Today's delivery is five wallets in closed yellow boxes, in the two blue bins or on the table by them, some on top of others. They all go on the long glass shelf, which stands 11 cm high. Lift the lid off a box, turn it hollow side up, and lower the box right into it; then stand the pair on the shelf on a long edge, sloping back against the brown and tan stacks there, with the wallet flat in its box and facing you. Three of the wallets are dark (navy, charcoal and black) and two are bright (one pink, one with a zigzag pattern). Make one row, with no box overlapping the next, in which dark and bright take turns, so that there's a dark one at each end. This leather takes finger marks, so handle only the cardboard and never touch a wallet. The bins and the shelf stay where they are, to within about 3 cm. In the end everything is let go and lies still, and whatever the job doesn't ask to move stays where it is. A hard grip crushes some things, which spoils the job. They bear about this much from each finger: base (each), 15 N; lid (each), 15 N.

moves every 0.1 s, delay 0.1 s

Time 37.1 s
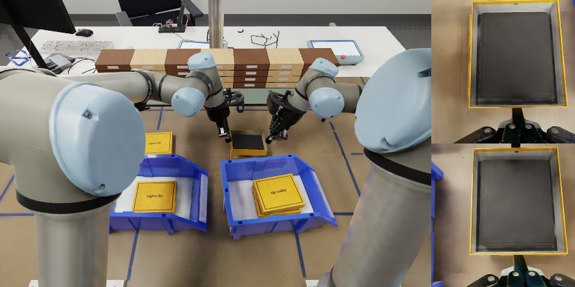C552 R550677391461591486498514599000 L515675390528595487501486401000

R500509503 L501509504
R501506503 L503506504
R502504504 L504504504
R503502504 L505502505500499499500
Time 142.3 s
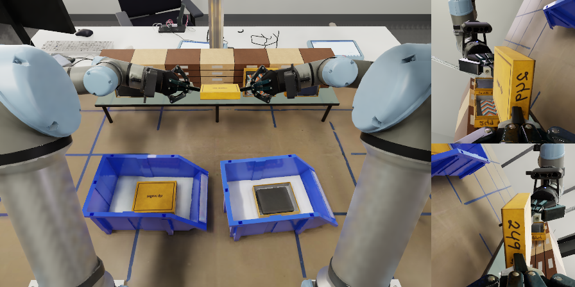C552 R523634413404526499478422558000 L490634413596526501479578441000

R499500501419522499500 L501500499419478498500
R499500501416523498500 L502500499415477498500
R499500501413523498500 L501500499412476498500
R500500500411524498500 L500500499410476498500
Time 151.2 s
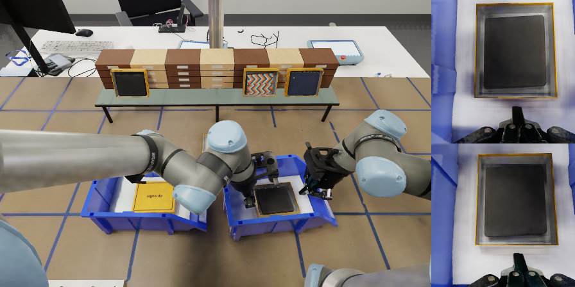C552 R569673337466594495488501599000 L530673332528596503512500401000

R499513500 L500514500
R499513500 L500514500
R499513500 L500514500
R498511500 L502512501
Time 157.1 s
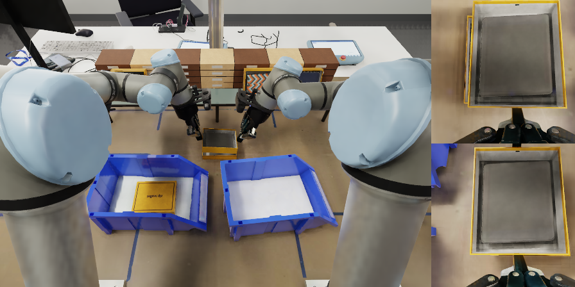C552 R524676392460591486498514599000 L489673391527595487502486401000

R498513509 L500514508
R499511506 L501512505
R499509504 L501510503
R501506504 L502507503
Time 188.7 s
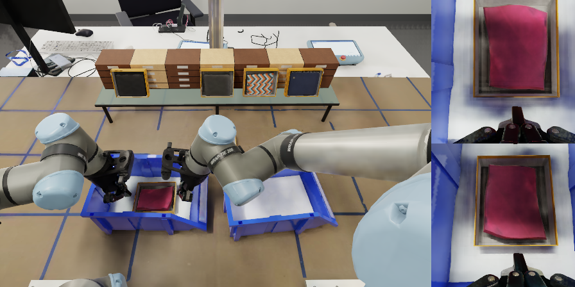C552 R475674336463593499497500600000 L436674334520598501503500400000

R500515499 L500514500
R500515499 L500513500
R498513499 L502511500
R496510499 L504509500
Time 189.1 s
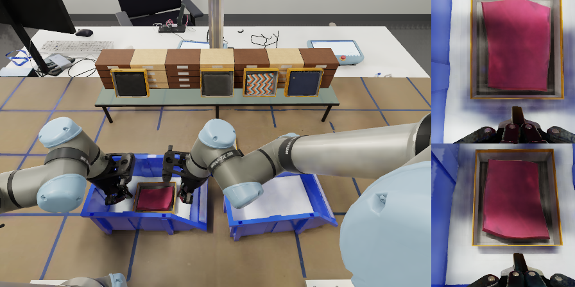C552 R475677336463593499497500600000 L436677334520598501503500400000

R493507499 L506506500
R492505499 L508503500
R492503500 L507502500
R493502500 L506501500
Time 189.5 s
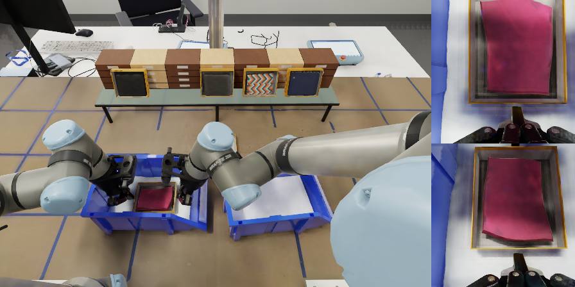C552 R474679336463593499497500600000 L437678334520598501503500400000

R495501500 L504501500
R497501500 L502500500
R498501500 L501500500
hold
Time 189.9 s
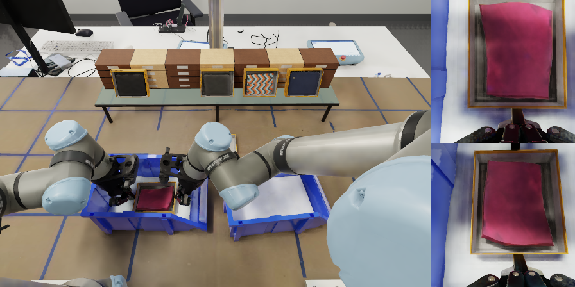C552 R473679336463593499497500600000 L438678334520598501503500400000

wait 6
R499494500 L501495500
R499489500 L501490500
R499475500 L501475500
R499461500 L501462500
R499446500 L501447500
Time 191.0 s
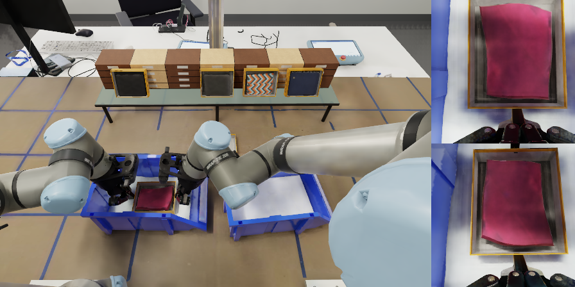C552 R473676336463593498497500600000 L438675334520598501503500400000

R499434500 L501436500
R503428503 L504430503
R506424506 L508426507
R515430516499500501500 L518431517499500499500
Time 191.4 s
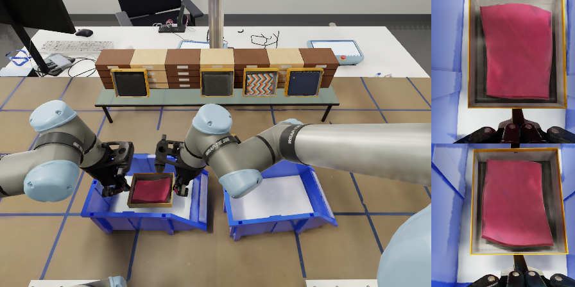C552 R474661336463593499497500600000 L438660335520598501503500400000

R524436525 L526437526498500498500
R536451538497500501500 L539452539497500498500
R547465549496500502500 L549466549496501497500
R557478560495500502500 L560479560495501497500
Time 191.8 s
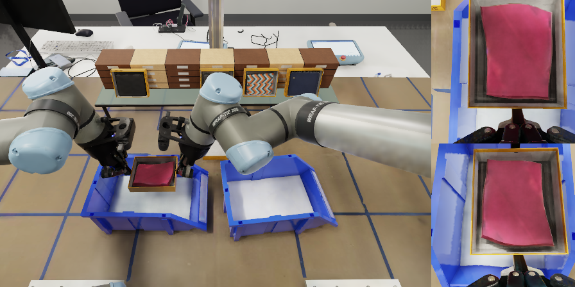C552 R480647343463593497497502600000 L445646342521598499503498400000

R565488567495500502500 L567488568495501497500
R570493573495500502500 L573493575495500496500
R574498577494500502500 L576497578494500496500
R574501577494500502500 L576499578494500496500
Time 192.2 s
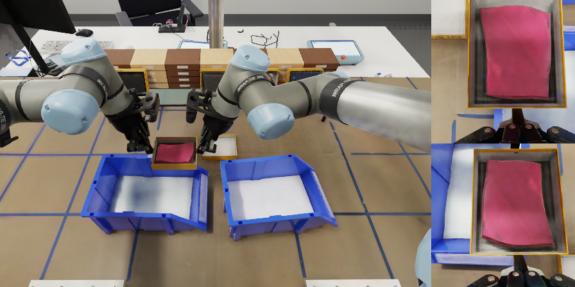C552 R496645360462592493497506600000 L461643358524597494503494400000

R573503576494500502500 L575501577494500497500
R567512570495500502500 L569510571495500497500
R562521564495500502500 L564519565495500497500
R551535553496500501500 L553533554496500498500
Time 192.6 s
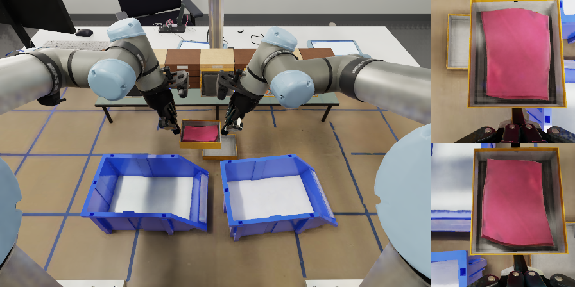C552 R513646378461591489497511599000 L478644376526596490502489401000

R542546543496500501500 L544545544497500498500
R528556530 L530555531
R518562519 L520561520
R510561511 L512561512
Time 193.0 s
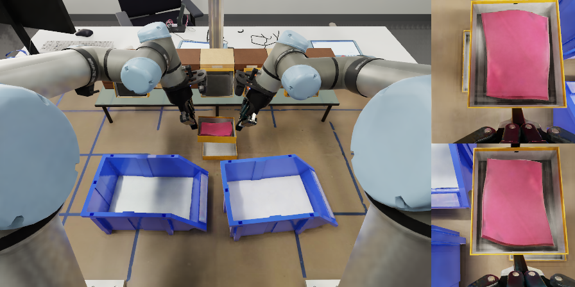C552 R522657388460591486497514599000 L488655386527595487502486401000

R505560505 L507559506
R502549501 L504548502
R501538500 L503538501
R500525499 L502525500
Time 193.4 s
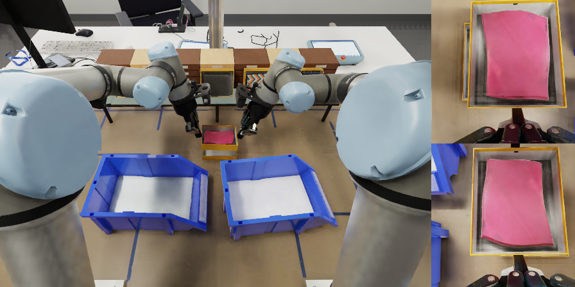C552 R524671389460591486497514599000 L489668388527595487502486401000

R500515499 L502515500
R500508499 L502508500
R500504499 L502504500
R500502499 L501502499
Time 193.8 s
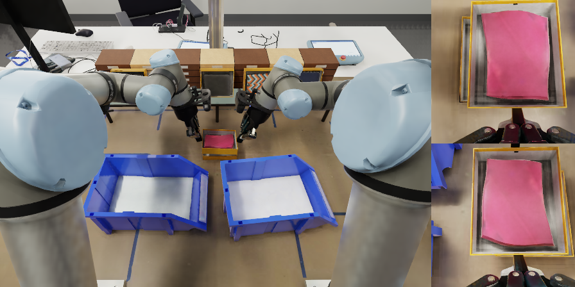C552 R524674389460591486497514599000 L489672388527595487502486401000

L501501499
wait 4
R500501500 L501500502
R500501502 L501500504
R500503506 L502502508
R500504510 L502504512
R500507512 L502507514
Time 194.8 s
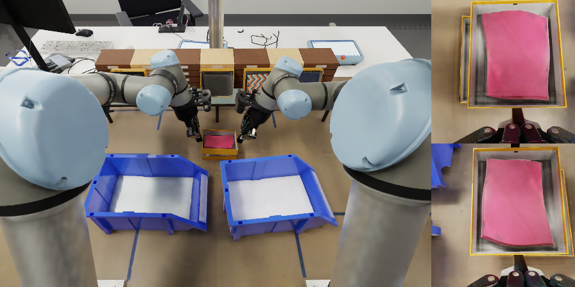C552 R524675390460591486497514599000 L489672388527595487502486401000

R499510513 L501510515
R499512510 L501512512
R499513508 L501513509
R499512505 L501511506
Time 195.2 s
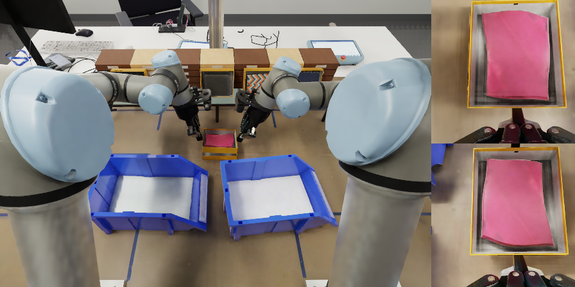C552 R524677393460591486497514599000 L489675391527595487503486401000

R500510503 L501509504
R501507503 L503506504
R502504504 L504504505
R503502504 L505503506
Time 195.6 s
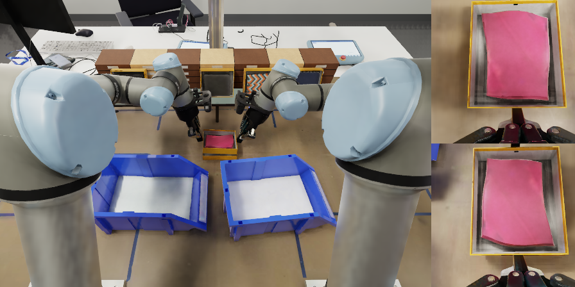C552 R524680394460591486497514599000 L489677392527595487502486401000

R504501505 L506502506
R504500504500501498500 L506503505499500497500
R503500503500501496500 L505505504499500495500
R502501502501501495500 L504508503501500494500
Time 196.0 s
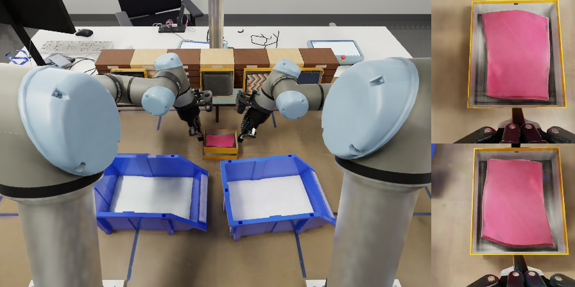C552 R525680395461591486498514599000 L490678393528595487502486401000

R501502501502500494500 L503510503502501493500
R500505501505500495500 L502511502506501494500
R500506501508500497500 L501511501508501496500
R499507500510500498500 L501511501510500497500
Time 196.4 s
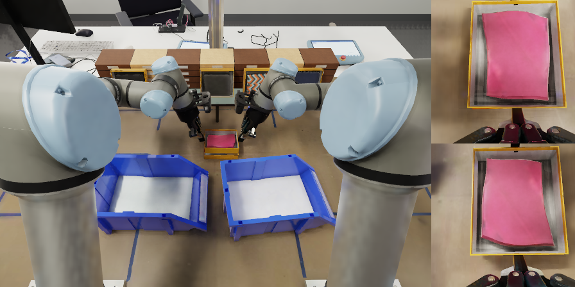C552 R526681395465593488499512599000 L491680394533594489501488401000

R499507499511500499500 L501509500511500499500
R499506499510500500500 L501506501510500499500
R499505499508500500500 L501504501508500500500
R501503499505500500500 L499502500506500500500
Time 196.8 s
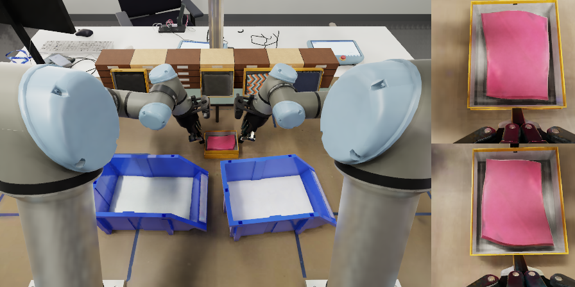C552 R526683396466594497499503600000 L491683394534594497501496400000

R503501499503500500500 L498501500504500500500
R506500499501500500500 L495500500501500500500
R509500499499500500500 L492500500499500500500
R508503499492499500500 L492502500492500500500
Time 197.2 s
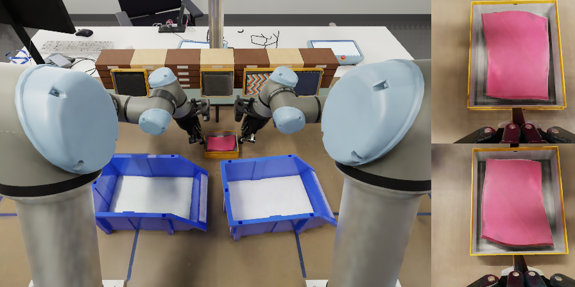C552 R526684396466594499499501600000 L491683394534594499501499400000

R507505499486499500500 L492505499486500499500
R504508500479499500500 L495508500479499499500
R502511499475499500500 L497512500475499499500
R501511499476499499500 L498511500476499499500
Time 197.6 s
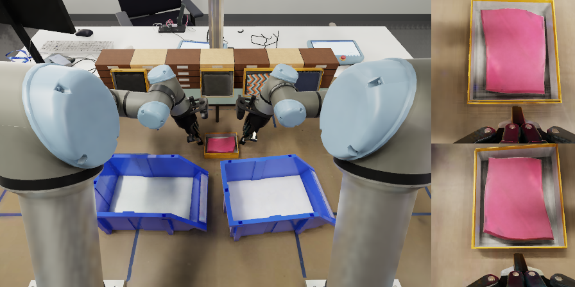C552 R528685395466593487498513599000 L489685394534593488502486401000

R501509499479500499500 L499510500480499499500
R501506499486500499500 L499507500486500499500
R501504500491500500500 L499504500491500499500
R501502500495500500500 L499502501495500500500
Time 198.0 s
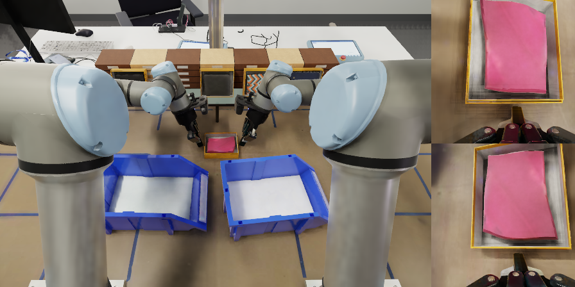C552 R528687395467590472498529596000 L489687393535590473502471404000

hold
hold
hold
hold
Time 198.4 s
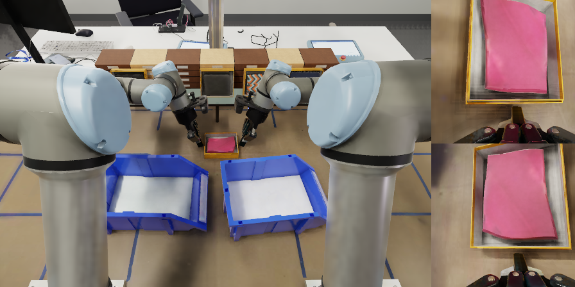C552 R528687395467589470498531595000 L489687394535589471502469405000

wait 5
R498500499 L501500499
R497500499 L502500499
R496500498 L503500498
R494500498 L505500498
R494500498 L505500498
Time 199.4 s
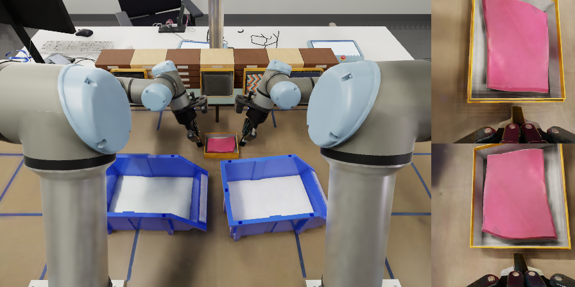C552 R527687395467589470498531595000 L489688394534589471502469405000

R495500499 L505499499
R497500499 L504499499
R498500499 L503499499
L502500499
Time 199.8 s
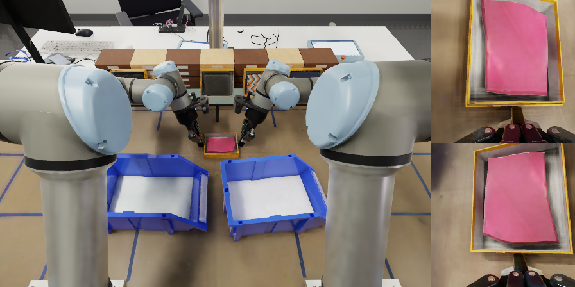C552 R527687395467589470498531595000 L490687393534589471502469405000

L502500500
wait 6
R499497499 L501496500
R499493499 L501493499
R499484499501500500500 L501483499501500499500
R499474500502500500500 L501474500503500499500
R497462501508500500500 L500462501508500500500
R496453501512500501500 L498453500512500500500
R489444500519500501500 L491444500519500500500
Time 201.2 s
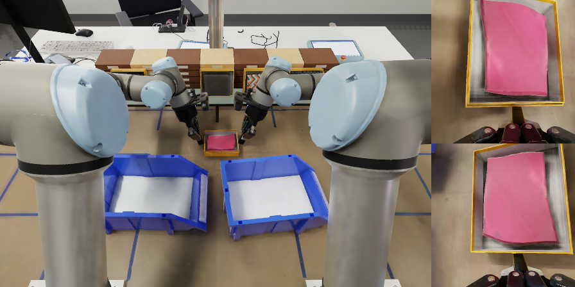C552 R526681395467590473498528596000 L490681394535590474502472404000

R483437500525500501500 L485438500525500501500
R473432500531500501500 L475433500531500501500
R465429500536500501500 L467431501536500501500
R456430500541500502500 L458432501541501501500
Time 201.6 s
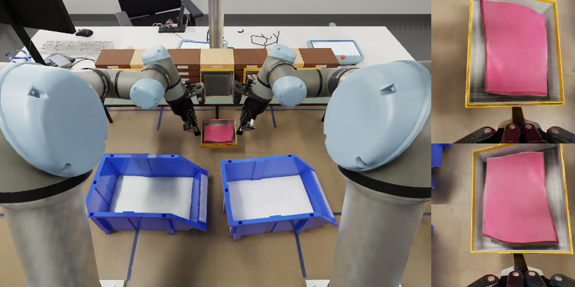C552 R522666396467594493498507600000 L485666394534594494503493400000

R449432500544500502500 L451433502544501501500
R443439505547500502500 L445440507547501501500
R439445510548500502500 L440446511548501501500
R436457520547500502500 L438457521547501501500
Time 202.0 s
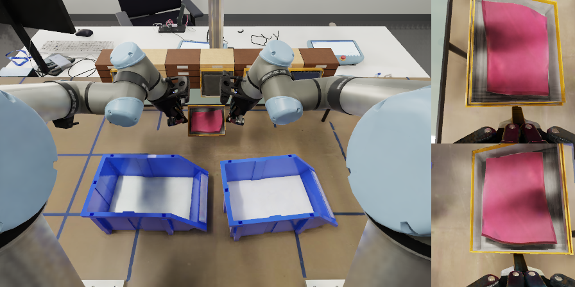C552 R510652397466590527498470595000 L473651396534590529502530405000

R435466529546500502500 L437467530546501501500
R437477540542500502500 L439478541543501501500
R440487548539500502500 L441486550539500501500
R446493556533500502500 L448493558533500501500
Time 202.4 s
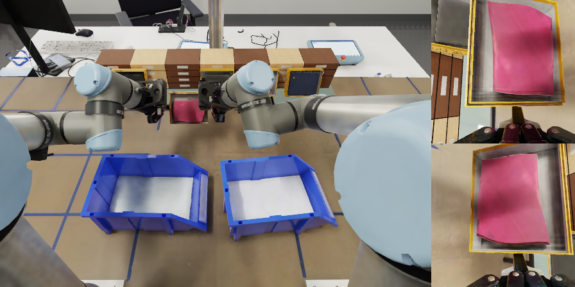C552 R495644405465573558498437578000 L458644404534573560502563422000

R451495563528500501500 L453496563528500501500
R460499566521500501500 L462500566520500501500
R468502567514500501500 L470502568514501501500
R478506564509500500500 L480507564509501501500
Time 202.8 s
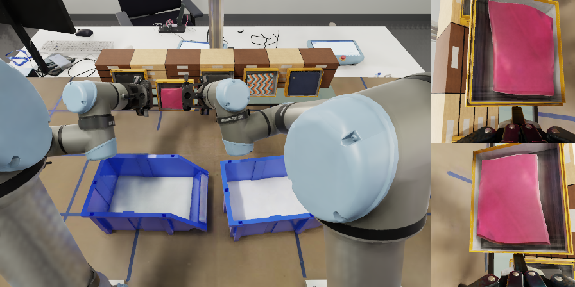C552 R484644421465559573499422562000 L448643420533559574501578438000

R485510561505500500500 L488510561505501500500
R491511553 L493512553
R495513546 L497513545
R497511533 L499511533
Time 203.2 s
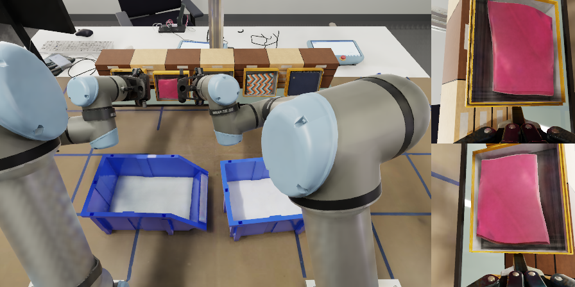C552 R481646435465555576499419559000 L444646434533555576501581441000

R498509523 L501509523
R499506514 L501506514
R499504508 L502504508
R499502504 L502503504
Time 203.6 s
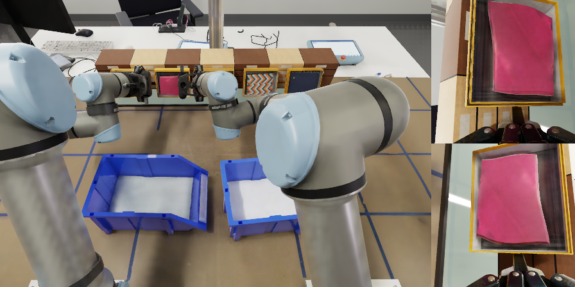C552 R481648440465555576499419559000 L444648439534555576501581441000

R499501502 L501502502
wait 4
R499500501 L501500502
R499501502499500500500 L501500503
R499501504 L501501505499501500500
R498501505 L501501506
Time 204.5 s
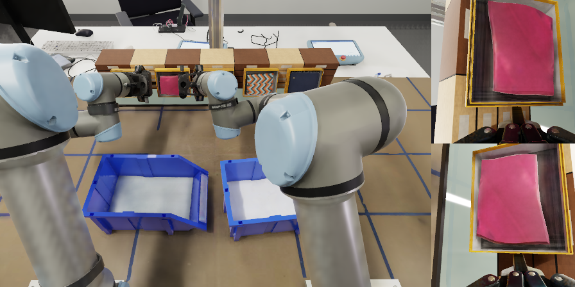C552 R481648441465556576499419559000 L444648440534555576501581441000

R499501504 L501501505
R500501503 L500501503
R502500501 L499501501
R503500500 L498500500
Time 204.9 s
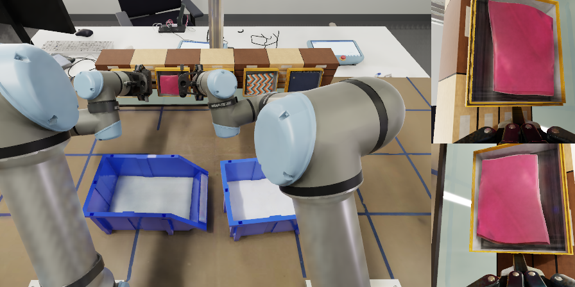C552 R481648442465556575499420559000 L444648441534556576501580440000

R503493493 L497494492
R503487485 L497487485
R503473470499501500500 L498475469
R503462457 L499464457499500500500
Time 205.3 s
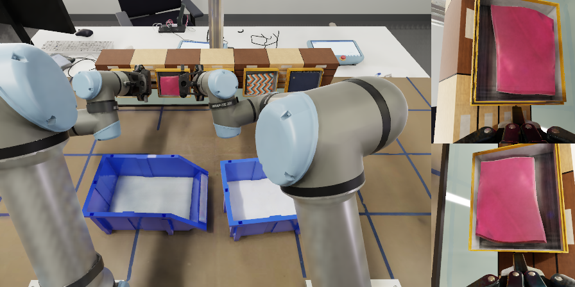C552 R481647440465556575499420560000 L444646439534556576501580440000

R504455438496501500500 L499456438496500500500
R506450424493501500500 L500451424493500500500
R517453412487500500500 L499454411487500500500
R527458404483500500500 L499459404483500500500
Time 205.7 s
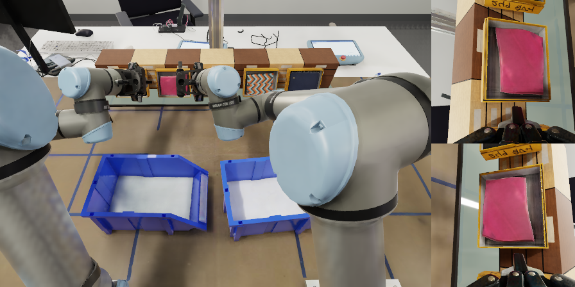C552 R482636425465559573500422563000 L444636424534559573501578437000

R546469401477500499540 L498470400477500500540
R562479399473500499540 L497480399473500500540
R582487397469500499540 L496488396468500500540
R596492395466501500540 L495493394466500500540
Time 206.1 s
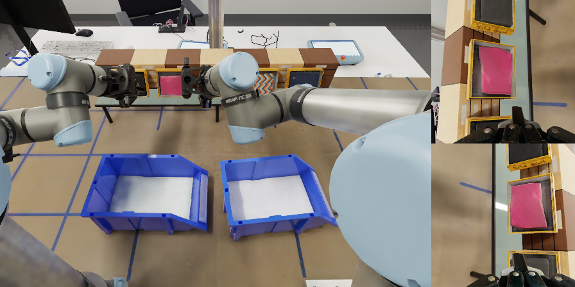C552 R493629401466572560499436577010 L443628401534572560501564423011

R609495392464501500540 L494496392464500500540
R618496391463501500540 L493497390463500500540
R623497393463500500540 L493497393463500500540
R625497396464500500540 L493496397464500500540
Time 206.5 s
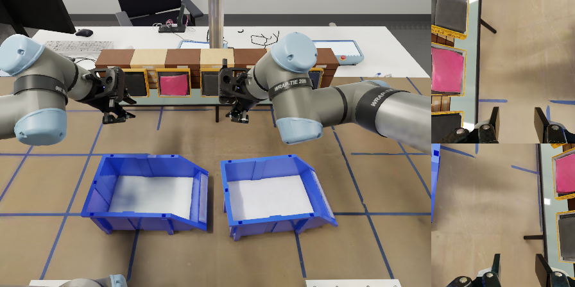C552 R520627376467587536499462592046 L442628375534587536501538408047

R620497406468500501540 L493496406467500500540
R615497414470500501530 L493496414470500500527
R600497429476501501515 L494496429476501500512
R588497441480501501508 L494497442480501500507
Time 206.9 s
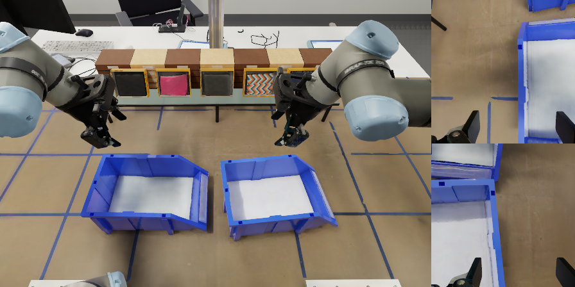C552 R549627354467594511499488599083 L440627353534593511501512401084

R567498459486500501500 L495497460486500500500
R551498473491500501500 L496498474491500500500
R533498485495500500500 L497499485495500500500
R520498492 L498499492
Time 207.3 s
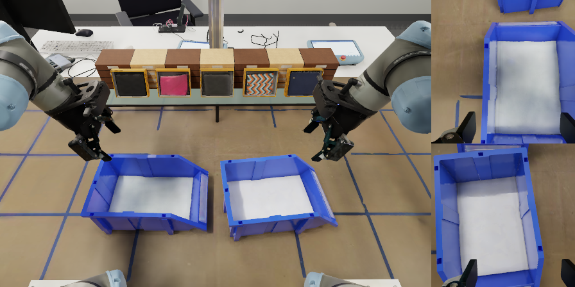C552 R565627345466594500499499600087 L439627344534594501500501400087

R511499496 L499499496
R505499498 L499499498
R503499499
hold
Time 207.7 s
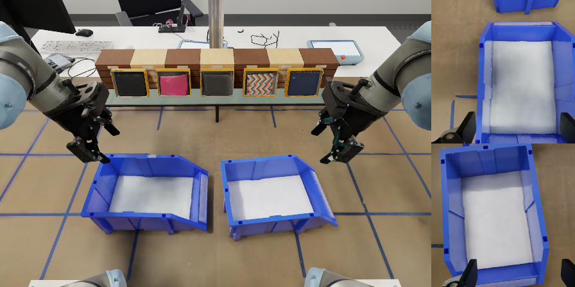C552 R567627344466594500500500600087 L439627343534594500500500400087

hold
hold
hold
hold
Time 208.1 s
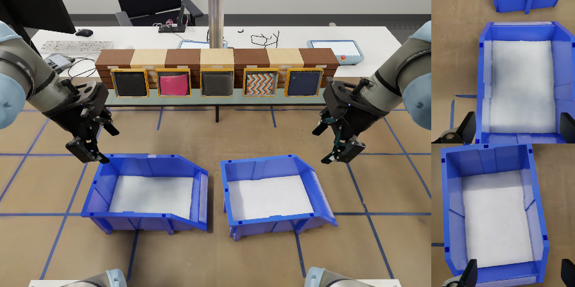C552 R568626344466594500500500600087 L439627343534594500500500400087

hold
hold
hold
hold
